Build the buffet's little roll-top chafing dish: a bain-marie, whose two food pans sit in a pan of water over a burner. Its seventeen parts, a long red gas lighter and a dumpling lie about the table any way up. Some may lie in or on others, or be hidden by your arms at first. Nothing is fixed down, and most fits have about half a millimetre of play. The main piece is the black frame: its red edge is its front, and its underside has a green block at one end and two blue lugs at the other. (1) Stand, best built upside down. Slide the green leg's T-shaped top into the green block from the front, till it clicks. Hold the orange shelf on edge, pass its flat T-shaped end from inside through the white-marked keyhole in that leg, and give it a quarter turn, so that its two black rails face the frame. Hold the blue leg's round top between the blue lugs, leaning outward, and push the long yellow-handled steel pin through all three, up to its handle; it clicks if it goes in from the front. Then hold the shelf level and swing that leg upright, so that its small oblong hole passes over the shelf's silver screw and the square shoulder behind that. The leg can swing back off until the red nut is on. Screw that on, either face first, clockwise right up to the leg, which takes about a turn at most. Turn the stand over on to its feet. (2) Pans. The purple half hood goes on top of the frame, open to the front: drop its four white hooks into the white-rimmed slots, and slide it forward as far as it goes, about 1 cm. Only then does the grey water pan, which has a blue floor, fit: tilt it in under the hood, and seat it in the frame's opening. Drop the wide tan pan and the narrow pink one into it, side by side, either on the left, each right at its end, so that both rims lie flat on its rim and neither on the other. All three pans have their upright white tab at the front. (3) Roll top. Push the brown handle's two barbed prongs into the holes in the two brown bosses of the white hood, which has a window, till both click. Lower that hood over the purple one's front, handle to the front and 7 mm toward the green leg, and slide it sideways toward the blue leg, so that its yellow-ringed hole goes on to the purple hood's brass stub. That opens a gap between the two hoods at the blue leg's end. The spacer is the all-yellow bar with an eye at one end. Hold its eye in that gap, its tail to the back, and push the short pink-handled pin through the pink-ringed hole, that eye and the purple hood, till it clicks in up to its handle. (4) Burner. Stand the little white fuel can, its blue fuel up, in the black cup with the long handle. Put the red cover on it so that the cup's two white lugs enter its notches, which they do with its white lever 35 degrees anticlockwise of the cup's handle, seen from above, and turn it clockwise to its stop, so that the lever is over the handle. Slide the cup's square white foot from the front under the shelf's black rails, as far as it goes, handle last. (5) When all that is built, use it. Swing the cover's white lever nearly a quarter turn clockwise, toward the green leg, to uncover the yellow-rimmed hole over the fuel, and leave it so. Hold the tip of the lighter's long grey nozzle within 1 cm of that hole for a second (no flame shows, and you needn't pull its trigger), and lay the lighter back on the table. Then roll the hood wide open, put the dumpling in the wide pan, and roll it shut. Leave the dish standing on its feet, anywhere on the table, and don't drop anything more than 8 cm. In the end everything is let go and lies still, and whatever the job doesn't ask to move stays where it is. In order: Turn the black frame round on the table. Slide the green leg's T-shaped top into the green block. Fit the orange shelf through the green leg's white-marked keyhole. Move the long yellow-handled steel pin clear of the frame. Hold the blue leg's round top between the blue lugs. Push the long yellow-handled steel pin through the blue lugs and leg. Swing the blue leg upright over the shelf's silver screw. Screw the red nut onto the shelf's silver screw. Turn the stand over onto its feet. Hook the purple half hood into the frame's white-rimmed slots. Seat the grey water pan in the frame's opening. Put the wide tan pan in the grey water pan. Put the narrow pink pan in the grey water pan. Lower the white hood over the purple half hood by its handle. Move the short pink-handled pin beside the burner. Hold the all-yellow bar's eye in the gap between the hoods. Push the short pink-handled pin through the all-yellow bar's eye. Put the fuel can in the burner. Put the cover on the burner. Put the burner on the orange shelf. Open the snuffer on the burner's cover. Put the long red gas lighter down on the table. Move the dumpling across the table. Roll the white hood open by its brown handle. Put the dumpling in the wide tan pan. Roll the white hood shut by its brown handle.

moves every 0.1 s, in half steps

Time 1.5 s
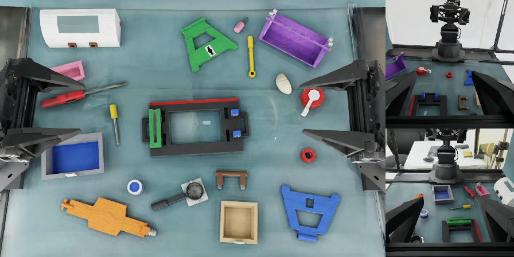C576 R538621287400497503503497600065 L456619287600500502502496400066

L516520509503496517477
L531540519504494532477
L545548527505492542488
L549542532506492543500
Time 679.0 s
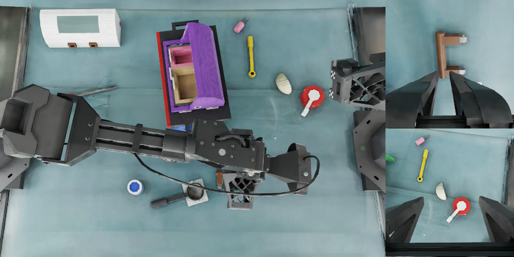C576 R565632313486569571598502518065 L521684271497600502491502400012

R499506502 L505500506
R500504503 L503498502
R499504502 L502496501
R498504503
R499506502
R500504503
R499504502
R498504503
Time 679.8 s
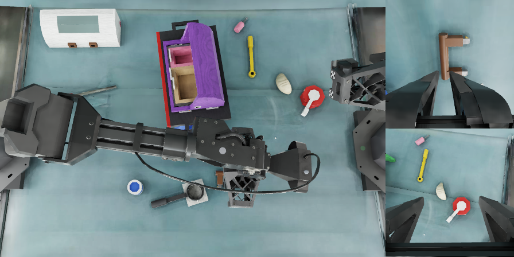C576 R565632313486569571598502518065 L522684271498600503492503400012

R498504503 L503516500500500497518
R500504503 L503530500500500497518
R500504503 L497538500499500502510
R499504502 L494538501
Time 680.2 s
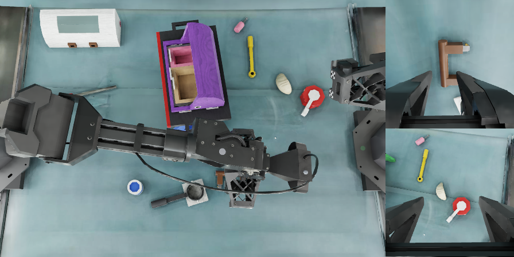C576 R565632313486569571598502518065 L523686271500600502492502400029

R499506502 L492538504
R499506502 L492534504
R498504503 L492528501
R498504503 L492528501
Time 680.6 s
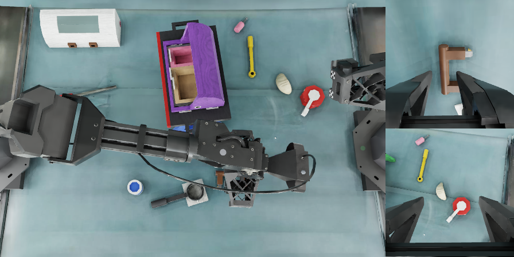C576 R565632313486569571598502518065 L523690271500600502492502400029

R500504503 L492528501
R500504503 L492528501
R498504503 L491526499
R499504502 L492522501
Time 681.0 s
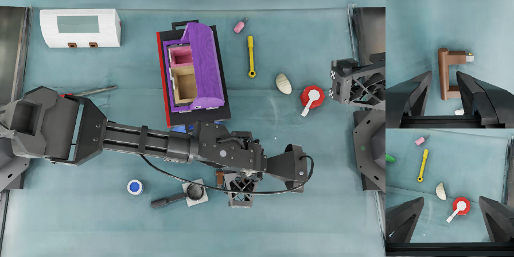C576 R565632313486569571598502518065 L523693271500600502492502400029

R499504502 L492516501
R500506503 L490514500
R499506502 L492512501
R499504502 L492512501
R498504503 L492512501
R499506502 L492512501
R500506503 L492512501
R499504502 L492512501
R498504503 L492512501
R498504503 L492512501
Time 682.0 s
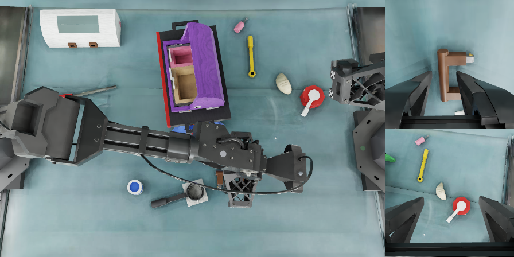C576 R565632313486569571598502518065 L523694271499600502492502400029

R499504502 L493508500
R500504503 L496506499
R500506503 L496504499
R498504503
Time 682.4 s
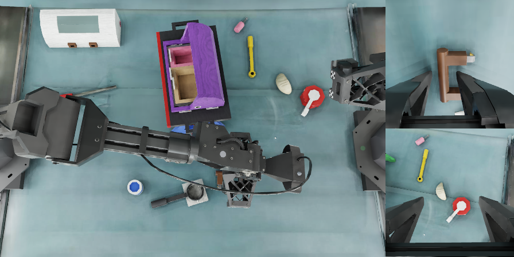C576 R565632313486569571598502518065 L522695271498600502492502400029

R499504502
R499504502
R498504503
R499504502 L500498500501500498500
R498504503 L497500500503498500500
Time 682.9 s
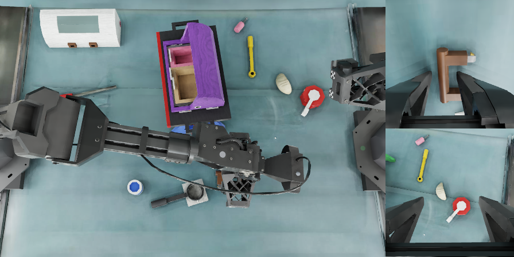C576 R565632313486569571598502518065 L522695272498600502492502400029

R498504503 L500498500
R500506503 L505492496500500497500
R500504503 L504492498
R499504502 L504492498
R498504503 L503492500
R498504503 L503492500
R499504502 L502492497
R500504503 L502492497
R498504503 L502492497
R499504502 L502492497
R500506503 L502492497
R499504502 L502492497
R499504502 L503492500
R499504502 L502492497
R499504502 L502492497
R499504502 L502490497
R498504503 L504488498
R498504503 L503490500
R499504502 L502492497
R500504503 L503492500
R500504503 L502492497
R500504503 L502492497
R500504503 L502492497
R500504503 L502492497
L502492497
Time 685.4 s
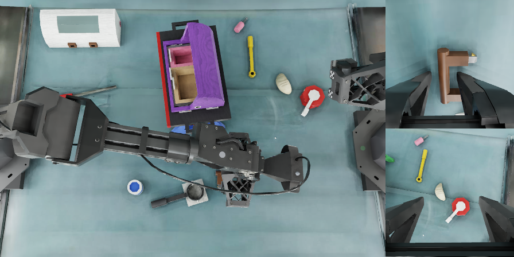C576 R566632313487569571599501517065 L522696272498600503493503400029

L502492497
L503492500
L503492500
L502492497
L503492500
L502492497
L502492497
L503492500
L502492497
L503492500
L503492500500500500471
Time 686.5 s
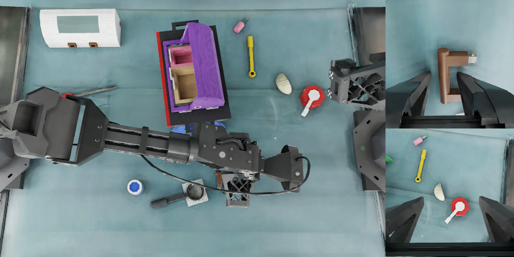C576 R566633314487569571599500517065 L522696272498600503493503400022

L503492500500500500471
L502494497500500500484
L506494499500500497490
L507494497500500497490
L506494499500500497490
L506494499
L506494499
L506494499
L506494499
L506494499
L506494499
L506494499
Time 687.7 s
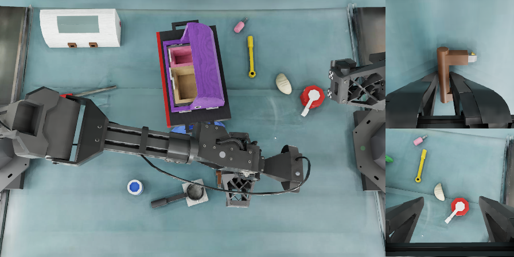C576 R566633314487569571599500517065 L522695272498600503493503400011

L503496500
hold
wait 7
L500474500
L500450500
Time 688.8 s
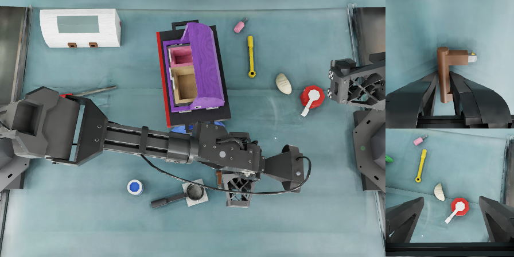C576 R566633314487569571599500517065 L522694272497600503493502400011

L513432502500490490490
L525426506500478483490
L531430507499470477490
L538434509498466474490
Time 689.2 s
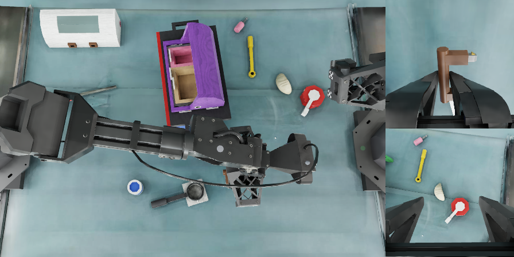C576 R566633314487569571599500517065 L525682272507600502506502400011

L523436516498466474490
L506438523500468476490
L467454526501476484490
L440472526506484492490
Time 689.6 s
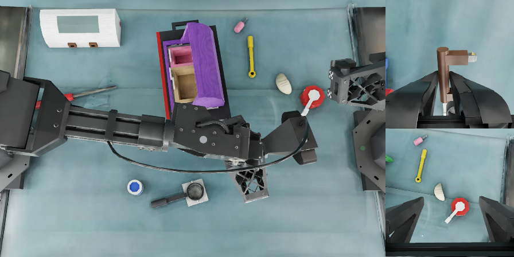C576 R566633314487569571599500517065 L525671274520598504524499403011

L435488520507490497490
L439498511507496497490
L444510503
L451514497
